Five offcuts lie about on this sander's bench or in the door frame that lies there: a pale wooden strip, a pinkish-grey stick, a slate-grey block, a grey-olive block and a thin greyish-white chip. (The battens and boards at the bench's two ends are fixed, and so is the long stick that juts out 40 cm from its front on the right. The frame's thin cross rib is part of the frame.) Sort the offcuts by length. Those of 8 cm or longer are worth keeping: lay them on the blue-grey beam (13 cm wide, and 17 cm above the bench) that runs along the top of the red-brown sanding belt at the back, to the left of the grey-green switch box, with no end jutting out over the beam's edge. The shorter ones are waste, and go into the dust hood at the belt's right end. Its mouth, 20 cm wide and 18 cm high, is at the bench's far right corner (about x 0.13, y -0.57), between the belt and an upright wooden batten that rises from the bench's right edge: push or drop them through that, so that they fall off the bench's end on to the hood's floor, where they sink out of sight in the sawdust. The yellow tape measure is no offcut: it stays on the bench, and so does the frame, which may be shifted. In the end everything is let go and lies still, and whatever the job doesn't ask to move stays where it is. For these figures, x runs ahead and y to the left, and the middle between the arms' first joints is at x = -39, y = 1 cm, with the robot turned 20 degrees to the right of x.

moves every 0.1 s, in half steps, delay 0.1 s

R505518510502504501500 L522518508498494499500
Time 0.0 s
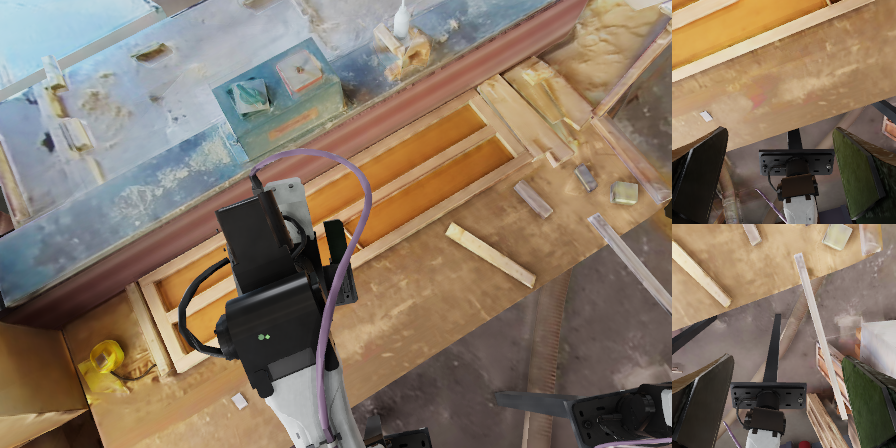C571 R612651304492587548598499518087 L479652280493589544599499516087

R511536521504506500500 L545536517496488499500
R511532521504506500500 L544534514497488497500
R516522525511508500495 L543530516501480498493
R518514530517510500495 L544526519504474501493
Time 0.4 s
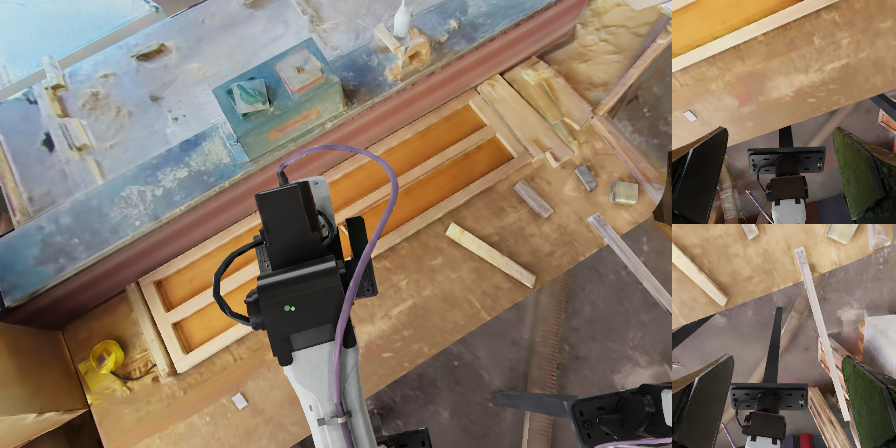C571 R613658306492589545599500517086 L485659282496592539599498516086

R520526531515512499500 L556538521502472501495
R514514525515510499500 L541524516504476501500
R515514529517512500500 L534524517506472502495
R520518533519514501500 L539528521504470501495
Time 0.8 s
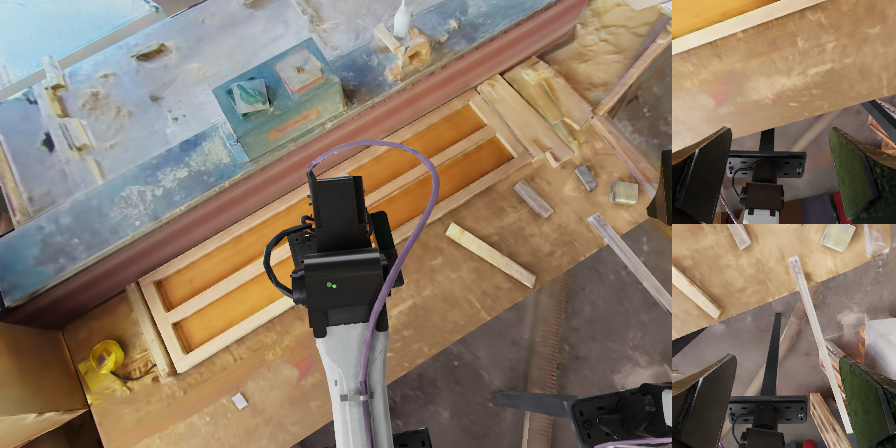C571 R614665309493588546599500515083 L495665285494593536597498523080

R524530537517518500500 L553540524502470501500
R520516531515516499500 L538530519503476499500
R519516535518514498493 L535538522500474500495
R522520538518516498493 L541546526498472499495
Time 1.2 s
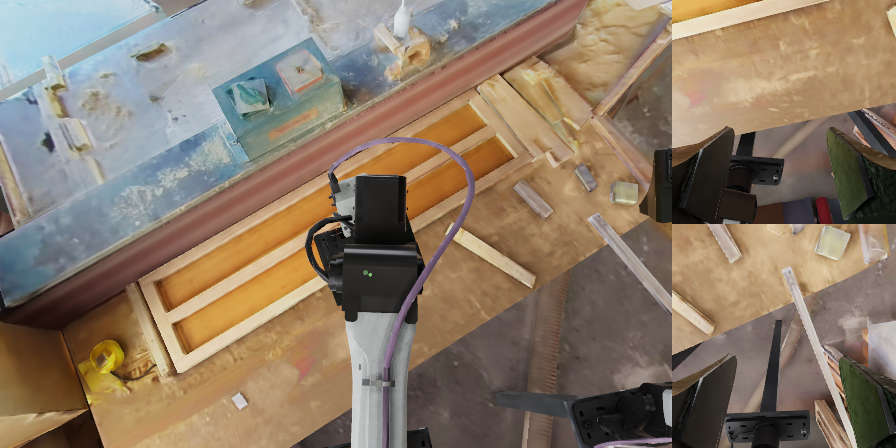C571 R616672313496587549600499510080 L503670288491593536594497533075

R526534540517518500500 L555556529494472500500
R522518532515516499500 L541544522496478500500
R523518536517516500500 L536542522497474501500
R523522541517516500500 L541544522497472501500
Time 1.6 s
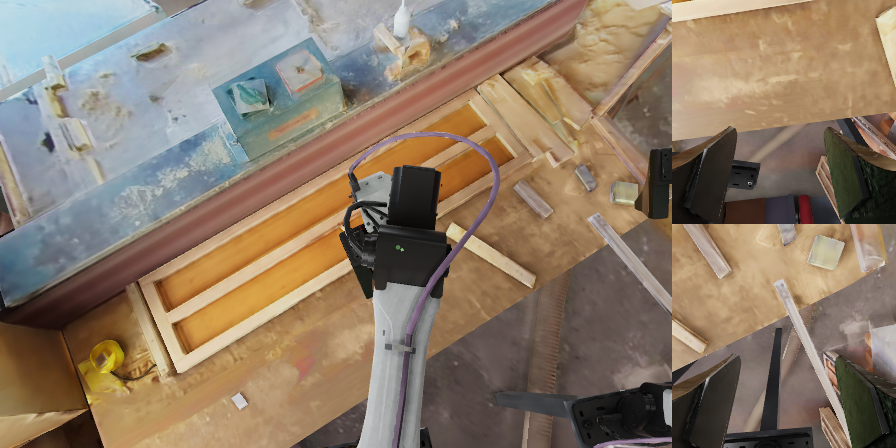C571 R619678317498585552600499505076 L512678291490594532592496540072

R526538544515518499500 L552554526496472500500
R523524536513514499500 L540546517496478500500
R523528541513514499493 L538546519496476500492
R524536543513516499493 L542546520497474501492
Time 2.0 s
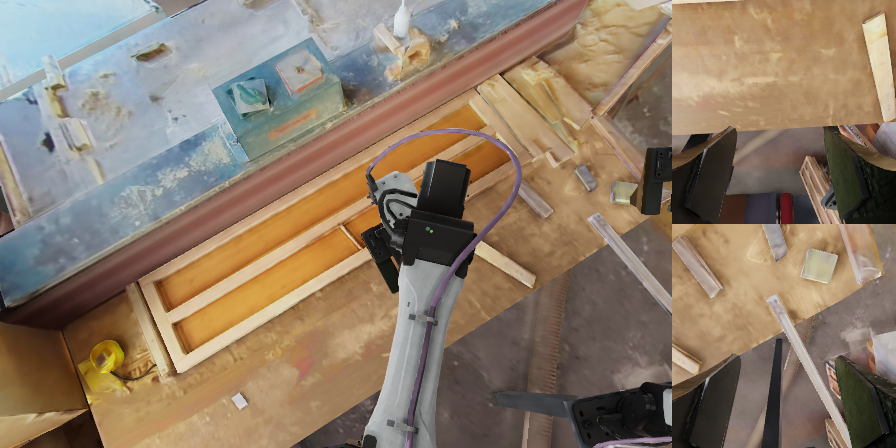C571 R620683320500583555600499501075 L520684294488595529588496547071

R528550545511518500500 L555554525496474500495
R523538536508516501500 L542542518497478501500
R524534539511516500500 L541538522497476501495
R526534544513516499500 L545534528500476500495
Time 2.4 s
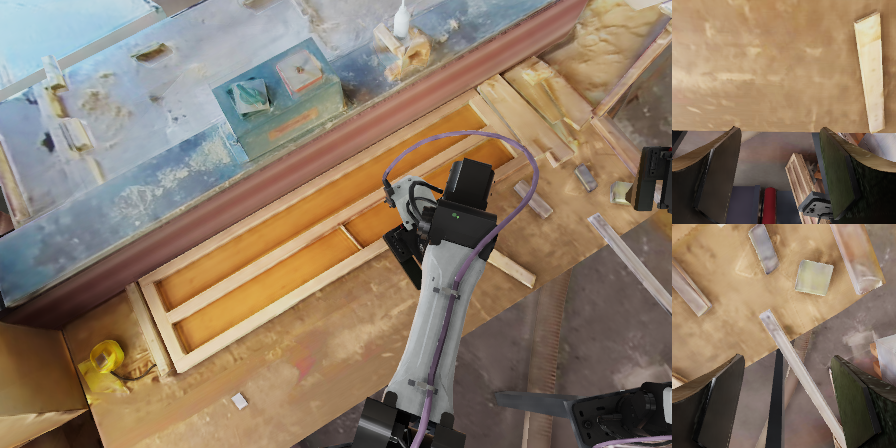C571 R623691324503582556600499496070 L528692296487596524584498554064

R528546545511518498500 L558544533497474501500
R524536537509516499500 L545534523499480502500
R524536537511516500494 L543532523499478502495
R527534542513516501494 L546532526500476500495
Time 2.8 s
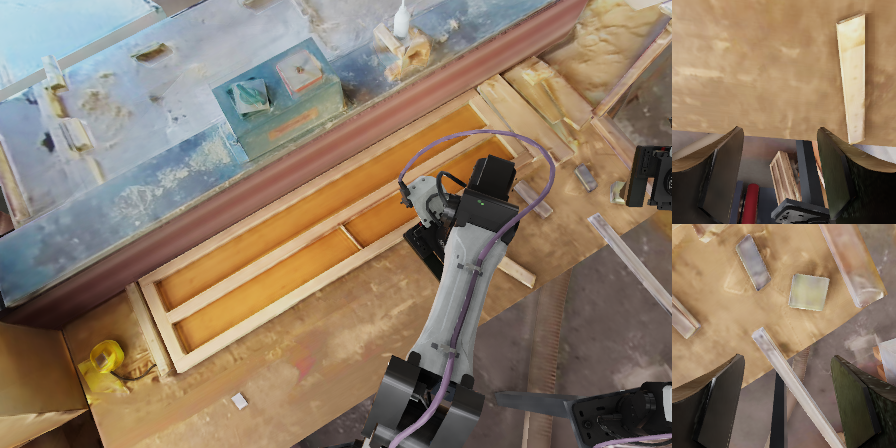C571 R625698328506581558600499492068 L537699300486597521579498561060

R530546545513518501500 L557542530497474501500
R525538535509516499500 L542536518497480503500
R523534534511516500500 L543538516495480502495
R523528534513516499500 L542534518497478501495
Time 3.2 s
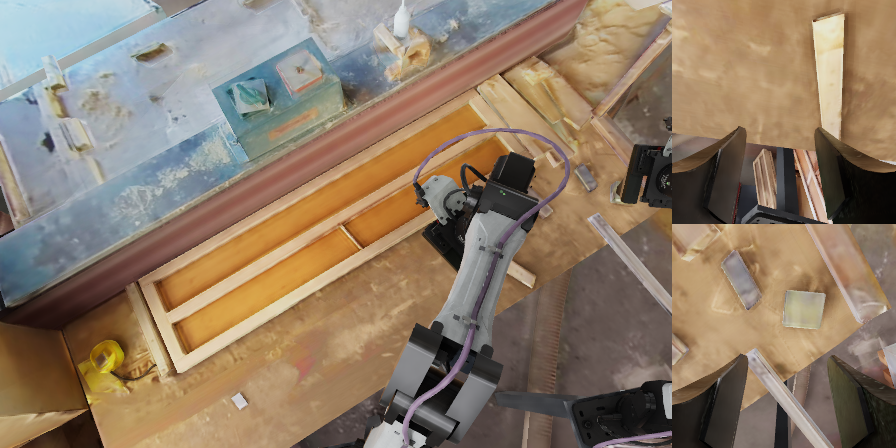C571 R627705333508580560599499487064 L546706304486597518573498568055

R525532535511516498500 L547536522496478500500
R525534531509514499500 L543540512493482502500
R521520525507512498500 L525526503493486502500
R519514522509512499494 L516518497493488502500
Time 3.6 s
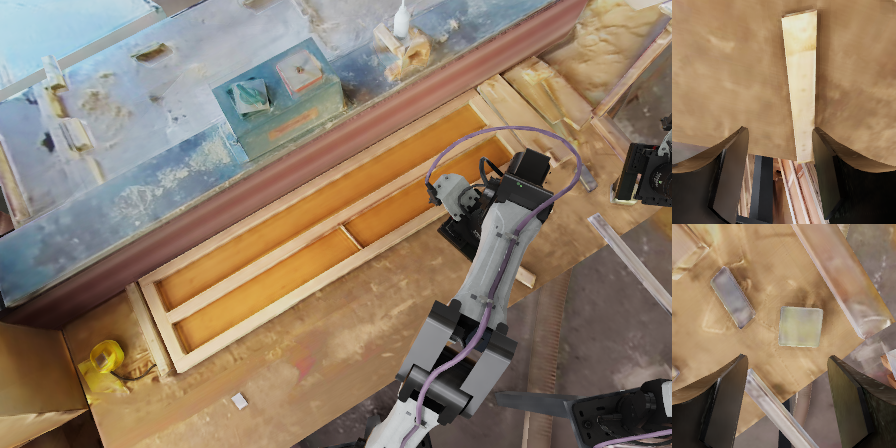C571 R629710337511578561599499483064 L554712308485597517568497573053

R518514520509512499494 L517514496493488502500
R517518517506512500500 L520518497493490502500
R518520515504510500500 L519522490490490503500
R517518513504510500500 L513520488488492504500
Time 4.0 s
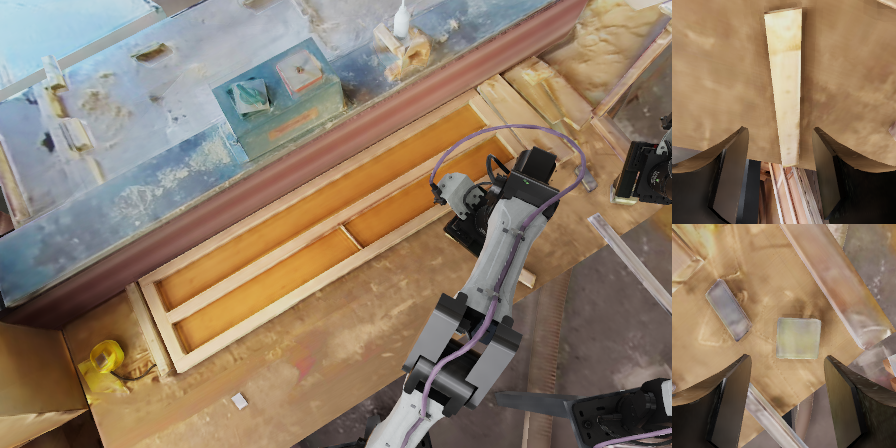C571 R630712339512577563598500481058 L557714310486597518565496576053

R517516513504510500500 L511518489489492502500
R517516513504510500500 L509516486488492504500
R517516513504510501500 L507516481488494504500
R515514510504510501500 L508516479488494504500
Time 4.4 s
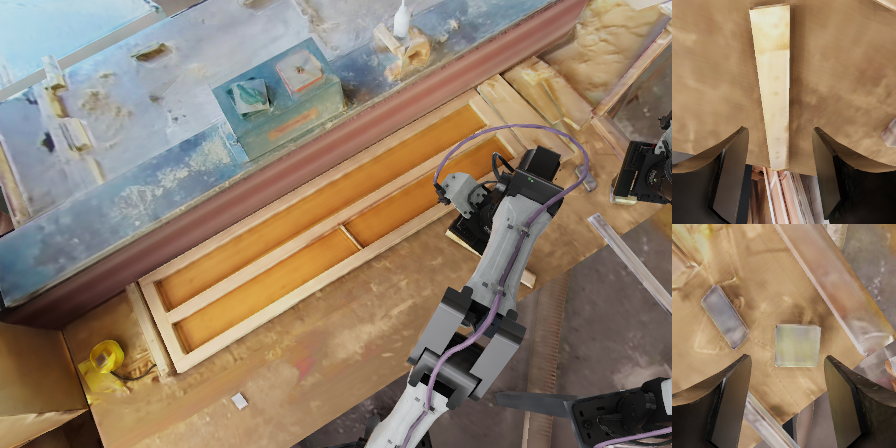C571 R630714340513576563598500480058 L559715312486597518563495578053

R514510508504510500500 L502512477488496504500
R512506507504508500500 L498510478488496504500
R511506504503508499500 L495508479488496504500
R511506504502508501500 L495508479488498504500
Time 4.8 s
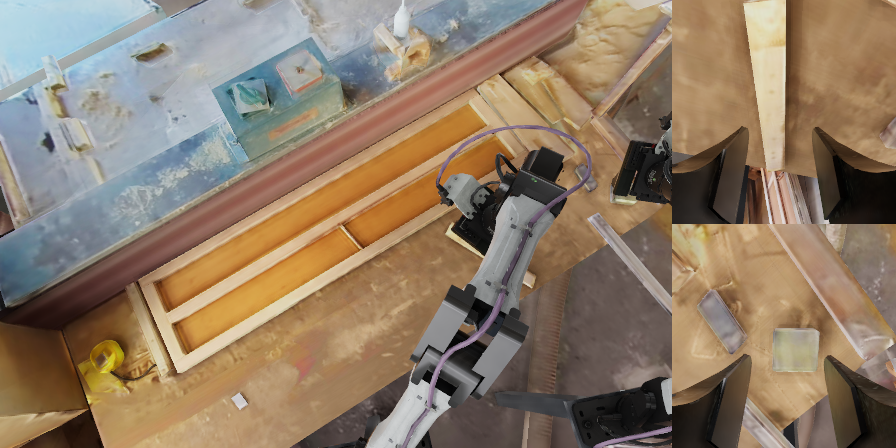C571 R631714340513576564598500480058 L560716312486598517562495578053

R509506504502508501500 L495508479488498504500
R509506504 L495508479488498504500
R506504500 L495506479488498504500
R504502501 L494504483492498505500
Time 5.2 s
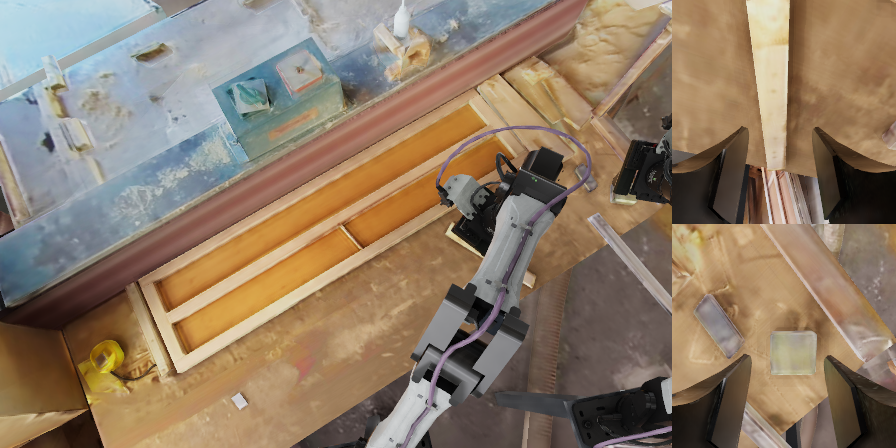C571 R632715341515576564597500477058 L560717311485598514561498579053

L496502488495500502500
L498500493
hold
hold
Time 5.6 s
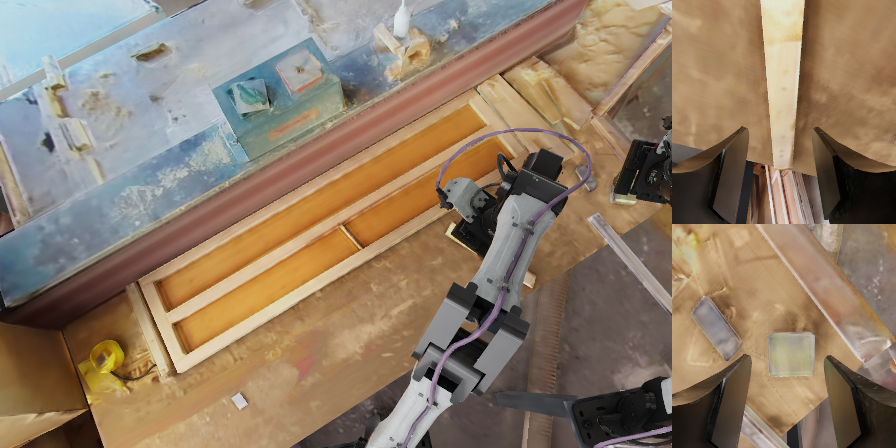C571 R632715341516575564597500476058 L559717309484598512561500579053

hold
R502516501 L501516503
R504528500500496500500 L501528503
R506536500 L502538505
R504526500 L502538505
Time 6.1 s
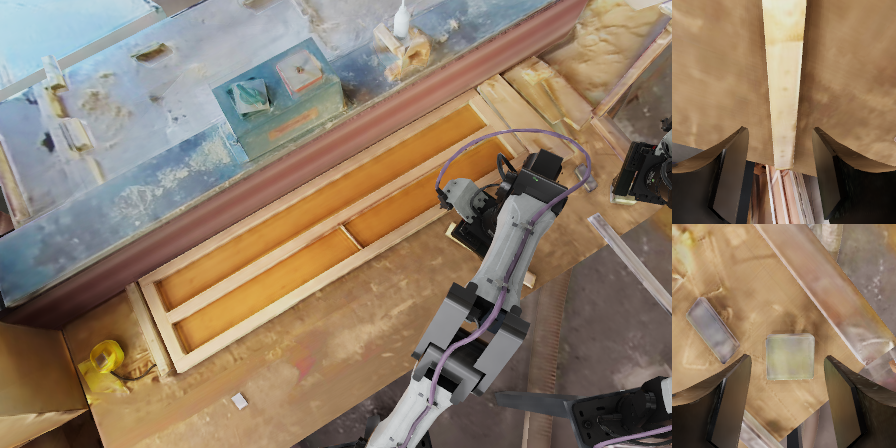C571 R633718341516576563597500475058 L559718309484598511561501579053

R498516506 L505538508
R495510509504494500500 L505534508
R493514506503494499500 L505532510
R494518504500494500500 L507534511
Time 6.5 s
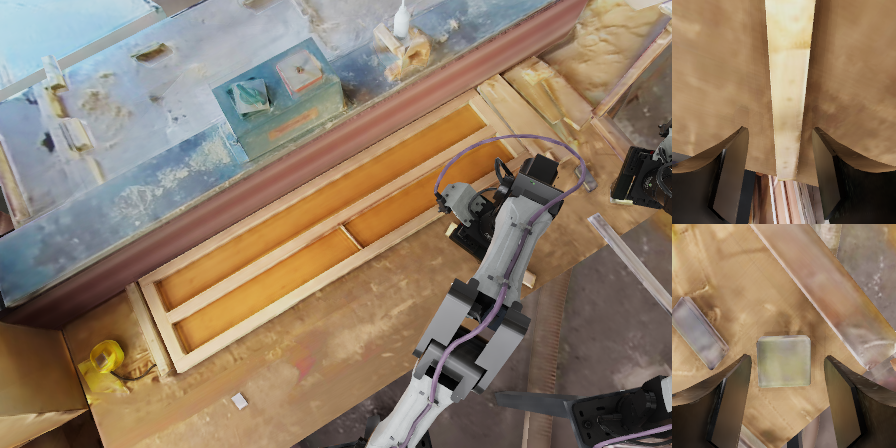C571 R634721341516576563597500474058 L559721309483598510561502579053

R493518502500494500500 L507534511
R494516504500494500500 L505534510
R495512502503494499500 L505530508
R494506504503494499500 L505522508
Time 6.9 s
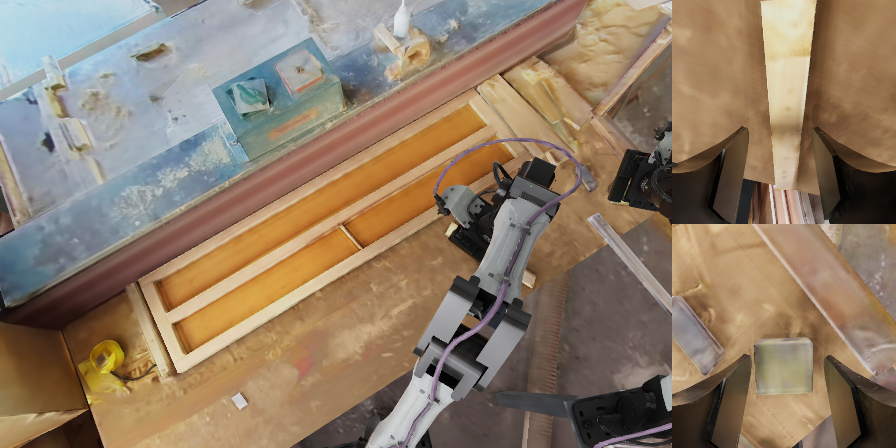C571 R634724341516576563597500474058 L559725309483598510561502579053

R493502502502494501500 L505518508
R494500504500494500500 L503516508
R493500502500494500500 L503516508
R493500502500494500500 L502516505
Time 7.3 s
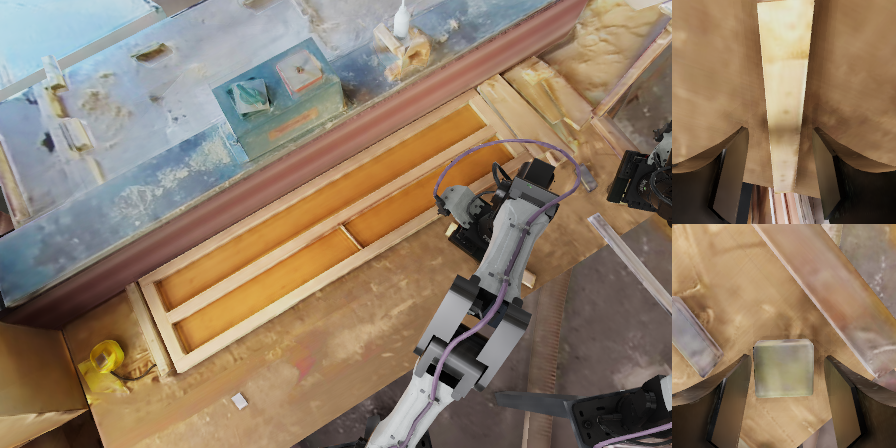C571 R634725341516576563597500474058 L559725309484598511561501579053

R495498502500494500500 L502512505
R495498502500494500500 L502508505
R495500502 L502502505
R495498502
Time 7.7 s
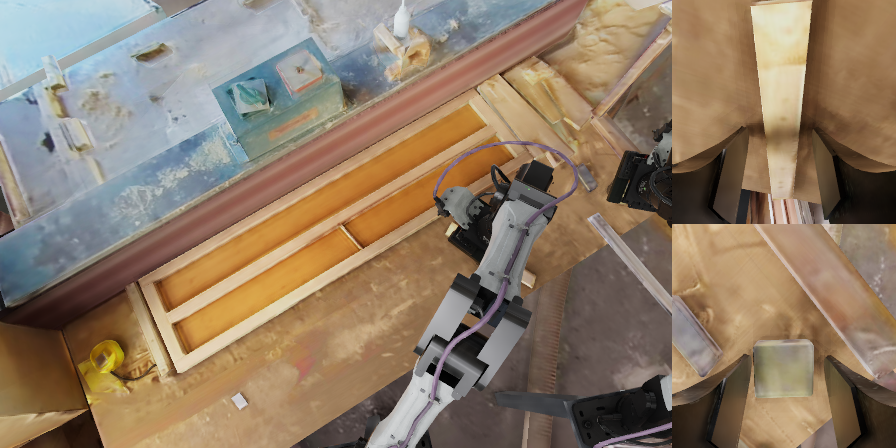C571 R634725341516576563597500476058 L560727310484598512561501579052

hold
hold
R499500502500500500460 L499502502500502500460
R499498502500500500460 L499504502500502500460
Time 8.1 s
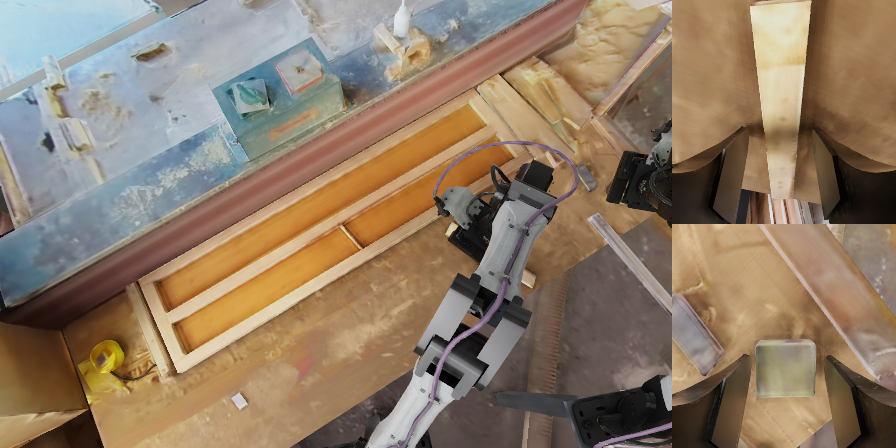C571 R633725341515576564597500477051 L560727310485598512561500579045

R499498502500500500460 L499504497499502502463
R500498500500500500460 L496504494497502501475
R500498500500500500460 L495504496497502501475
L495504496497502501475
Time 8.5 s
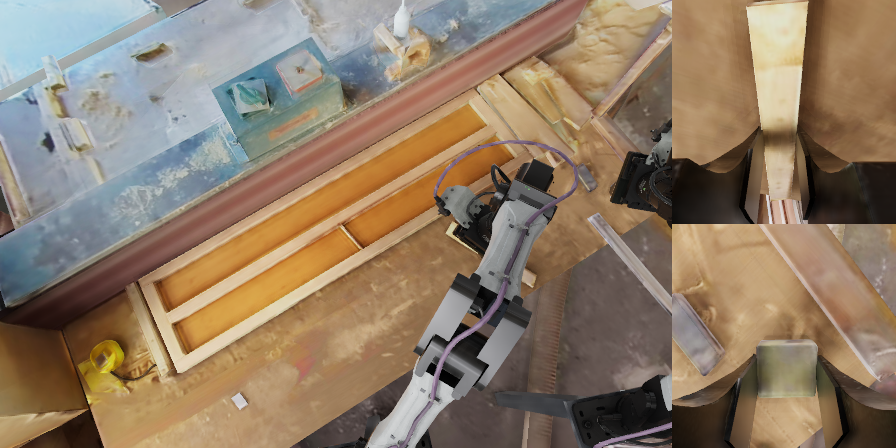C571 R633725341515576564597500477044 L560727310485598513561499579026

R500494500 L495496496
R500488500 L497488497
R500466500 L498466495
R500444500 L498446495
R500418500 L497418497
R501394503 L497400497
R501404503 L493418491
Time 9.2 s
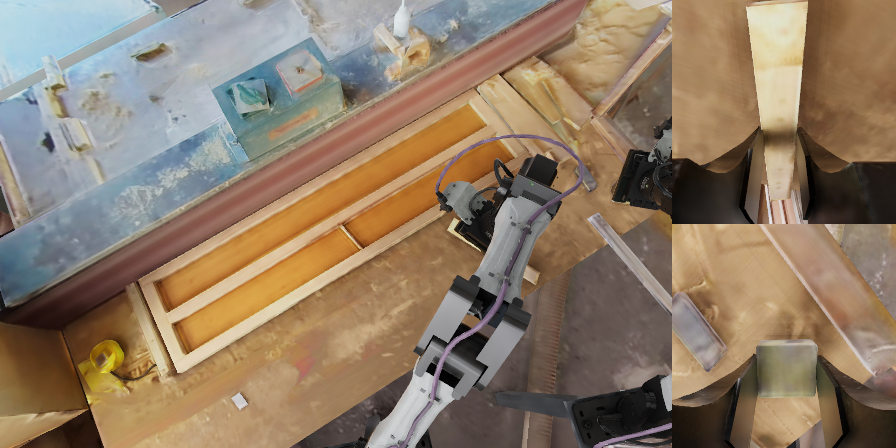C571 R633720341515577562597500477044 L561720312486598514561498579026

R499432497 L489444483494500504490
R498464489 L487466478494500504490
R497480486 L490468486
R499476491 L493468491
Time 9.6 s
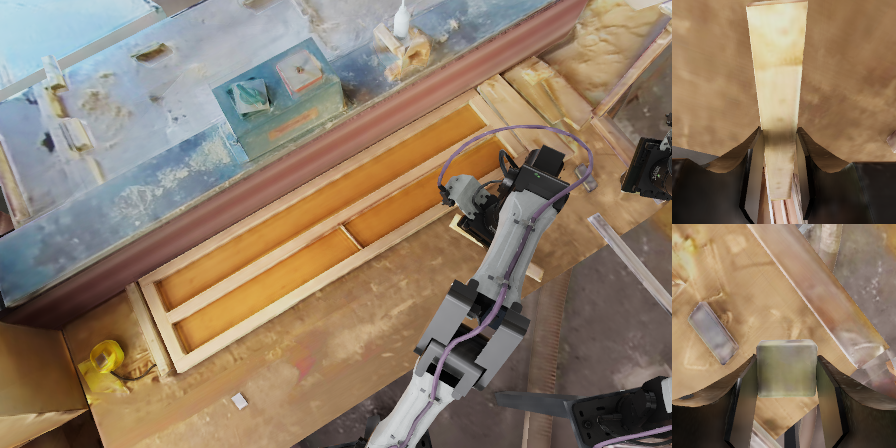C571 R633715342515576563597500477044 L561717311485598512561500579026

R500474496 L495468492
R499472497 L496470494
R499472502 L498472499
R500482504 L499474502
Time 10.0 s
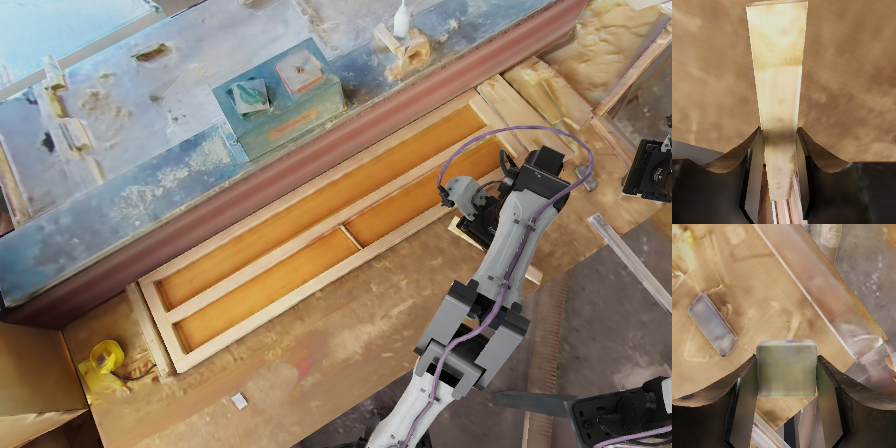C571 R633713340515577562597500477044 L560717310483598510561503579026

R500492504 L500476504
L502480505
L502486505
L501496503
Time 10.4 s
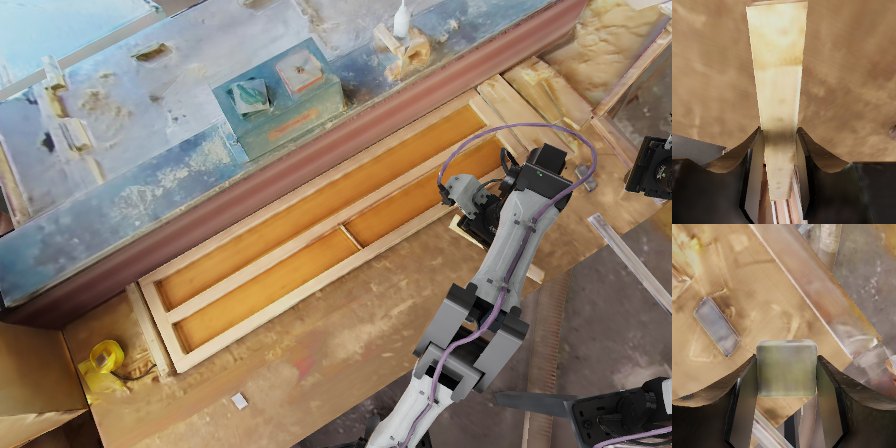C571 R633711341515576564597500477044 L560713310484598512561500579026

hold
L500504500
L500504500
L500504500
L500504500
L500504500
L500504500
L500504500
hold
R494500515505502498490 L470496499504496501490
R488500527508504497490 L442486500506490500490
R489500528510506495490 L444484500508490501490
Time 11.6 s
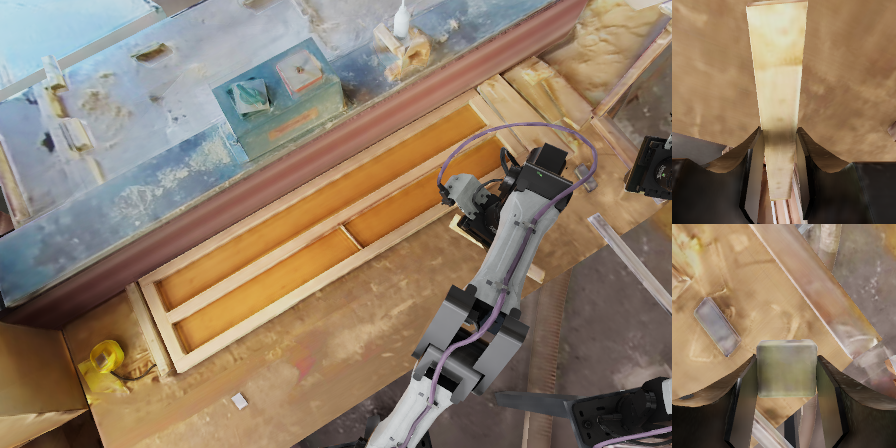C571 R633711341515576564597500477044 L559713308484598511561502579026

R488500536513508494490 L432472517516486497490
R493504540513512494490 L424474525518484498490
R494508543513514494490 L409478519517484500490
R499508536510514495490 L433484524516488502490
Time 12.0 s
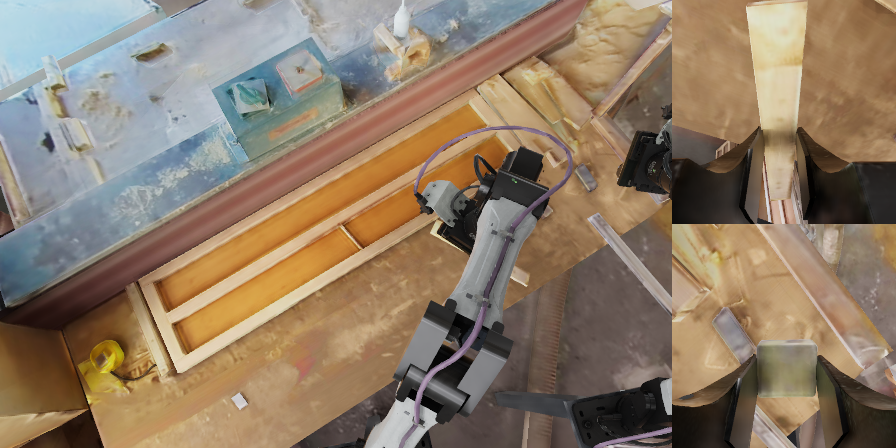C571 R629710345516573567598499478044 L549709306484598512555499583026

R495506541515516495490 L431484523516488502490
R493504547517516494490 L428484522518488503490
R488504555520518493490 L410482517518484503490
R494506545515516495490 L428484520516488502490
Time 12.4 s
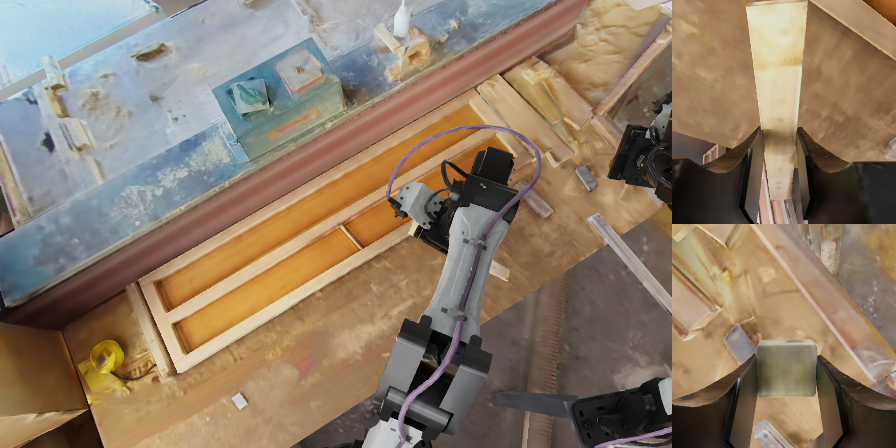C571 R626710350519569570597497476044 L536705306483597516548494587026

R497504548517518496490 L429480523518488503490
R498502551519518494490 L426484519516488502490
R491502557522518493490 L410482517516484502490
R492504544517516494490 L426486519516488504490
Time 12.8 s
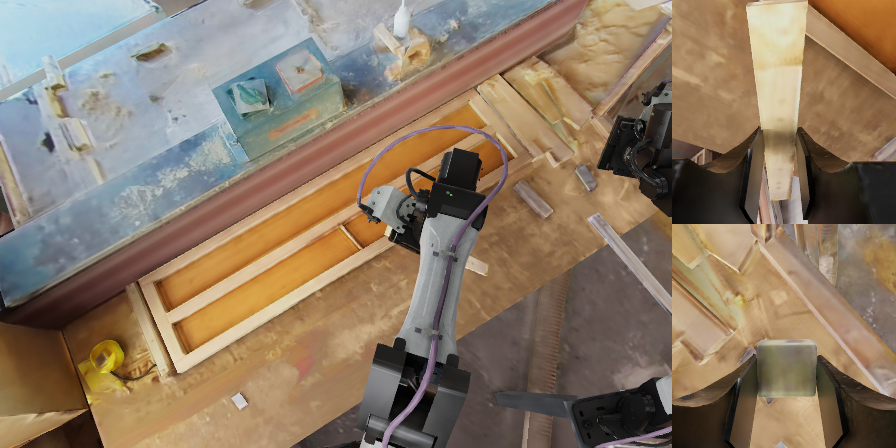C571 R624710356524564573596496472044 L525702307483597519541489590026

R494502545517516494490 L429482518516488504490
R494500549519518494490 L427484517516488504490
R491500557522520493490 L409482515518484503490
R494504543519516496490 L425484517516488504490
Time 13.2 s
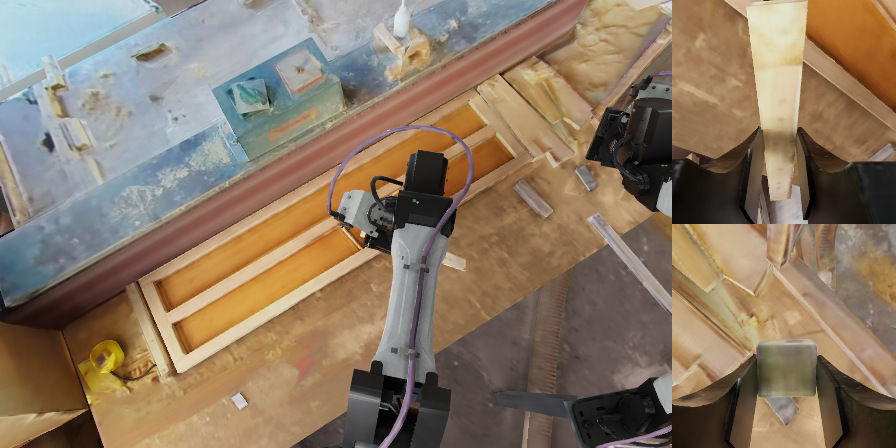C571 R621709361527559576595495470044 L516699307481596523536485592026

R495506541519518496490 L429482518516488504490
R496504544519518494490 L428482520516488504490
R490502554522520493490 L410480517518484503490
R491504541519516494490 L428484515516488504490
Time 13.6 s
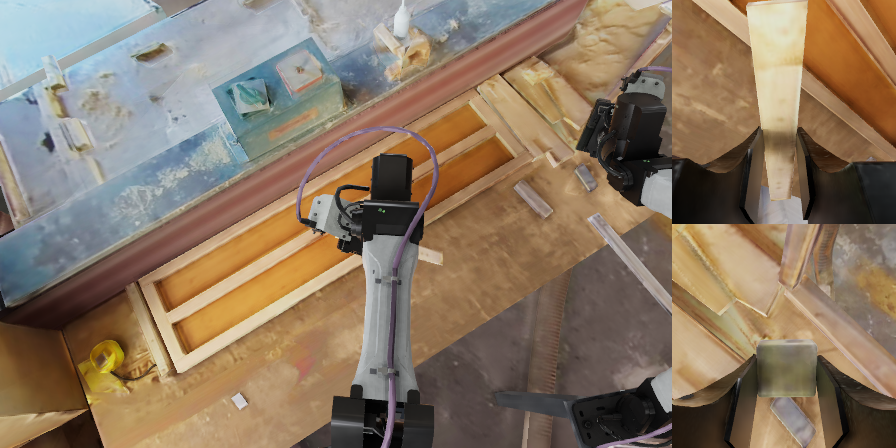C571 R618709366531554578594495466044 L505695307479594526529481594026

R491504540519516496490 L430482514516490502490
R495504541521518495490 L430482516516490502490
R491502552524520494490 L411480515517486500490
R493506540519516496490 L432484517515490499490
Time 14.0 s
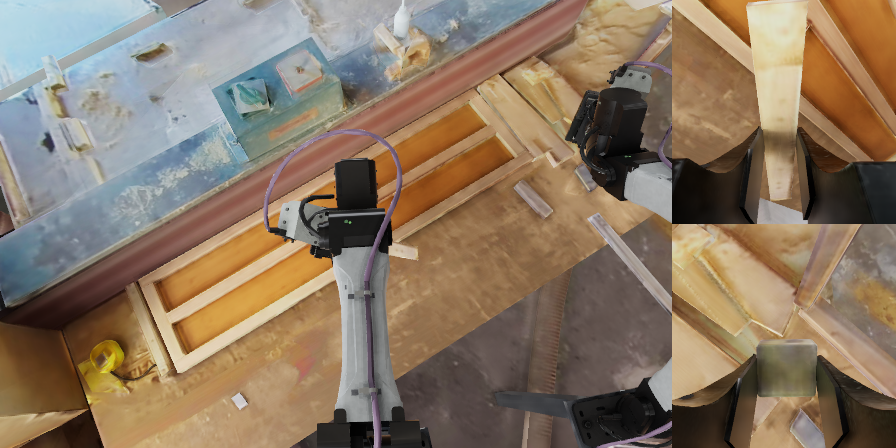C571 R615708372535548581593494463044 L494692306476593529521476595026

R492506538519516496490 L438482517517492500490
R493504540520518497490 L435480518518492498490
R491504548523520496490 L416474518520486499490
R491508535519516496490 L433478519519490501490
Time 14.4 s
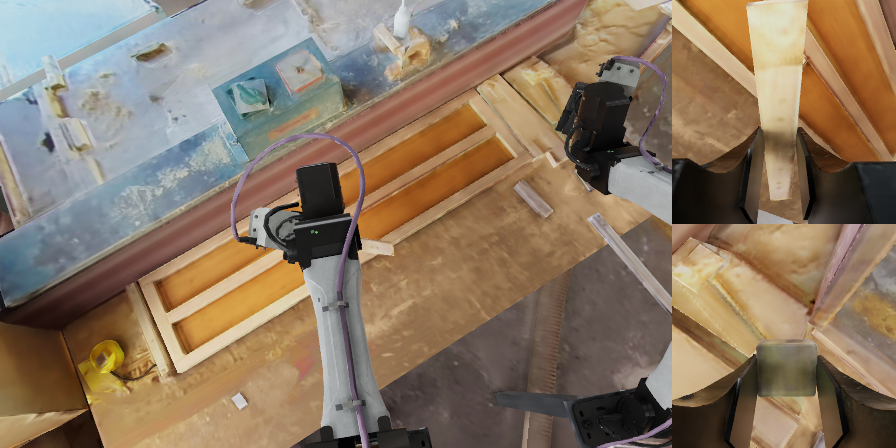C571 R612707379540540583591494459044 L481689305474592530512472595026

R492510533519516496490 L436474523519492501490
R494508538519518496490 L432468528523492500490
R491506548521518495490 L411460526525486501490
R494510534517516496490 L429460531525490503490
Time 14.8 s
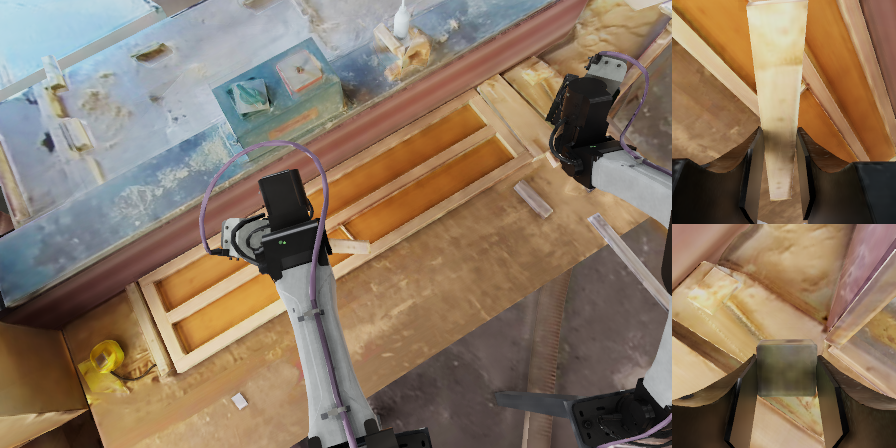C571 R610707384543535583590495456044 L472688304473591531506470595026

R493514529517516496490 L430456533525492503490
R494514532517516494490 L427458534525492503490
R490512543520518493490 L407456531526488504490
R493514529515514493490 L426468532522490504490
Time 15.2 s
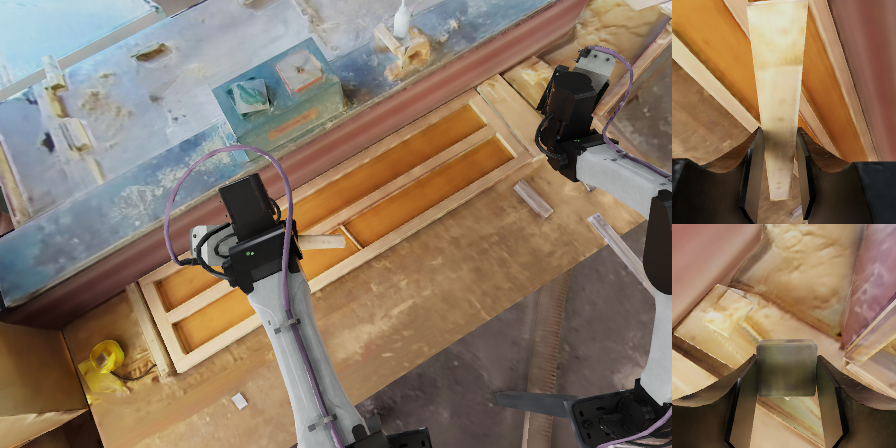C571 R607706390547528584588497452044 L462683304470589534499464593026

R501516526513514494490 L425474534521492501490
R511516528511514493490 L421476534519492501490
R515516540514514492490 L402474533521488501490
R514522526511512493490 L421486532516492502490
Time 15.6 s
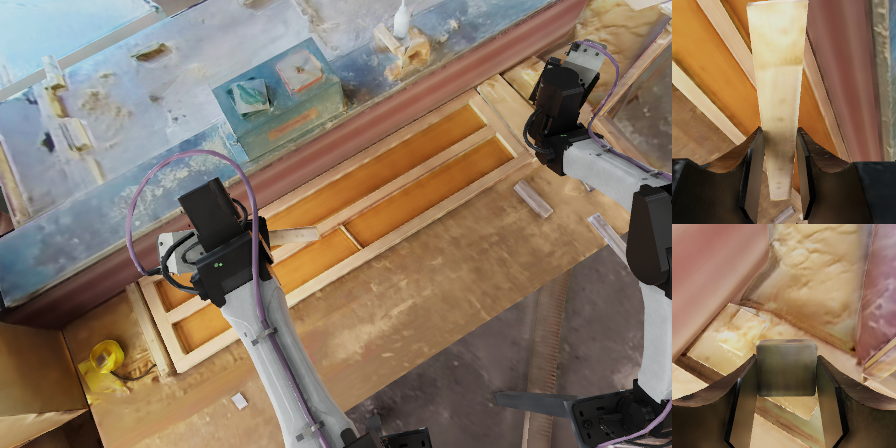C571 R605705397550521584586498450044 L449677304466586538491457590026

R517528523508512495490 L423490533516492502490
R520526527508512495490 L416488537519492501490
R521522536511514493490 L396484538521488501490
R519526524508512495490 L414488536518490503490
